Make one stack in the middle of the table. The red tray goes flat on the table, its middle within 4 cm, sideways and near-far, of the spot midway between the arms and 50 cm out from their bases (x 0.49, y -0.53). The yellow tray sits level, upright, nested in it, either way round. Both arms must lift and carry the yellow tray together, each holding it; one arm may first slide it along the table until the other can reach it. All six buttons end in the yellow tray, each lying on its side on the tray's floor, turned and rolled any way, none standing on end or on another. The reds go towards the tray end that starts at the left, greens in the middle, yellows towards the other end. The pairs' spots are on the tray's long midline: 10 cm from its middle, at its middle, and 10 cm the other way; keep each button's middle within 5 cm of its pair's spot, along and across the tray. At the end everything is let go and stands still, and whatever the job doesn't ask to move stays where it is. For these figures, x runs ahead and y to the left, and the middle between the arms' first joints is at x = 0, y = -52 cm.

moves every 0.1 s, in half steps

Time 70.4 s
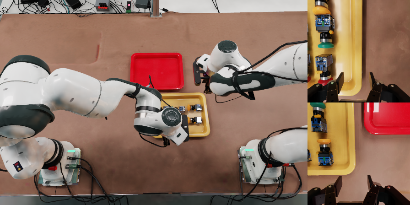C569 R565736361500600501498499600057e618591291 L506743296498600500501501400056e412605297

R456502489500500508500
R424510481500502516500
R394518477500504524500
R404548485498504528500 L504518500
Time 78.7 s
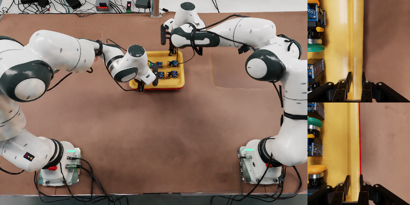C569 R521749429483599500500500600024e599638341 L476750369500600499501499400025e399608319

R496530520 L502530512508496502490
R498530518 L502530512508498502490
R498530518504496500490 L502530512508498502490
R498528518 L502526512508498502490
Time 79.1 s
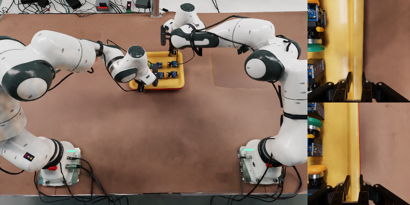C569 R520751429483599501500500600024e599639341 L476751369500600499501499400025e399609320

R498524518 L502524512508498502490
R498514516 L502514510508498502490
R498504514 L502504508508498502490
R498504514504496500520 L502502508508498502520
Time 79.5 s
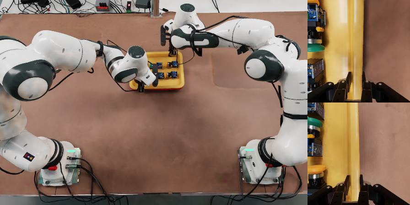C569 R520751429483599501500499600024e599639341 L476752369500600498501498400025e399609320

R500504514504496500520 L502502508508498502520
R500504512504496500520 L502504508508498502520
R502508508502496498513 L502502508508500502513
R506500500 L504484510508502500500
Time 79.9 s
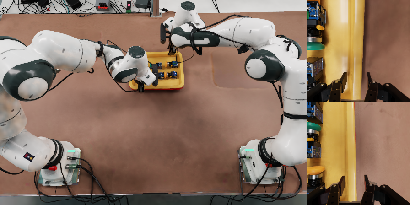C569 R519748431482598503501497600044e599638341 L475752368499600498503498400044e399609320

R506490496498494496500 L504466510508502500500
R506470494498496496500 L504442510508502500500
R508448492496496496500 L502422510508502500500
R508436494496496496526 L500408500506502500526
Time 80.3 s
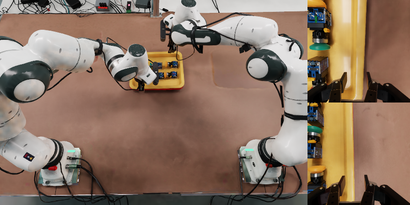C569 R519742432482598505500495600044e599636340 L476747370499600501503501400044e398607317

R508432496494496496526 L500402490504502500526
R508438504494496498540 L500406476502502500540
R506446512494496498530 L498414466500502498531
R504472508492496498517 L494440470500502498518
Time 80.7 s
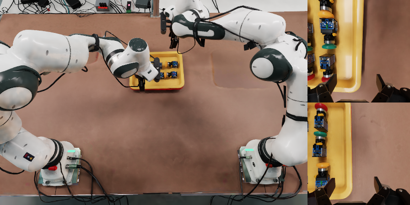C569 R520730435483598505500494600084e600632338 L477734368498600502503502400085e395602311

R504496502492496500505 L492464478500502498506
R502514494492496500500 L490484486
R500524492492496500500 L492494490
R500526490492496500500 L494496492
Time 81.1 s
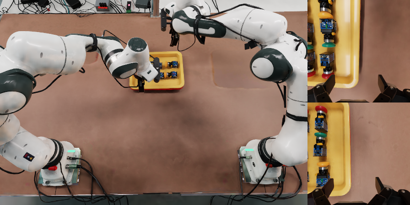C569 R521727435484599505500495600087e600632338 L476732366497600503503503400088e394600309

R500524490492496500500 L496494494
R498522494494496502500 L498492496
R496516498496496502500 L498492498
R494508500 L500492500
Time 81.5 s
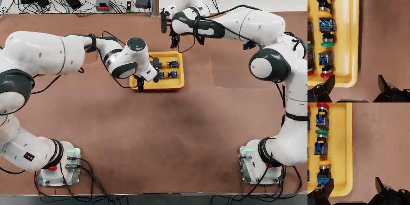C569 R521731434484599503499497600087e600634339 L476731366498600502503502400088e393600308

R494500500 L500496500
R496496500
R498494498
R500496498 L504504502
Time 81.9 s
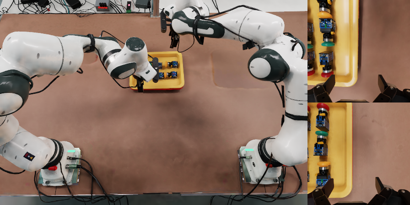C569 R520730435483599502498498600087e600635340 L476731365499600502502502400088e393599308

L504502502
L504502502
hold
hold
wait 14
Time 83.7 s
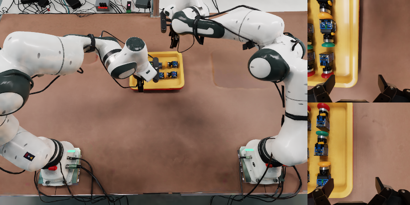C569 R520731434483599502498498600087e600635340 L476731366499600502502502400088e393599308

hold
hold
hold
hold
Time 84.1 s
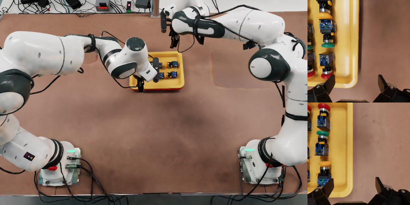C569 R520730434484599502498498600087e600634339 L476731366499600502502502400088e393599308

done
